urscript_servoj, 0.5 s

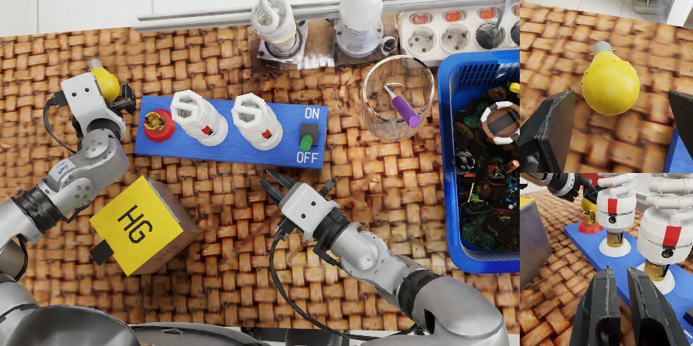R joints -39 -74 86 -16 53 -40 -5, 249 -72 96, 60 78 -18, 79 -61 -1, 9. L joints -62 60 -72 2 -102 1 62, 395 216 53, 75 33 -57, 35 -93 -8, 68. Camera 145 -202 853, 15 19 -97, 4 -98 -18
servoj([-0.6892, -1.2840, 1.5088, -0.2742, 0.9244, -0.6990, -0.0907]) # right
rq_move(225) # right
servoj([-1.0828, 1.0448, -1.2634, 0.0430, -1.7726, 0.0235, 1.0778]) # left
rq_move(39) # left

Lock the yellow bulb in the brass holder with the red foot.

rq_move(228) # right
servoj([-1.0190, 0.8700, -1.0980, 0.3003, -1.7379, 0.0164, 1.0844]) # left
rq_move(35) # left
